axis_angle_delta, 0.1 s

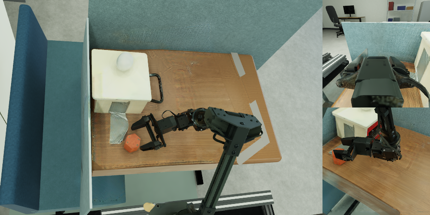R 246 94 64, -31 94 -13, 95 31 -2, 56. Camera -6 251 788, 41 -27 -87, -10 -96 25

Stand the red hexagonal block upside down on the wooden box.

position: -0.1 0.0 -0.4; rotation: 0.01 -0.35 0.94 1.5; gripper: 5.6
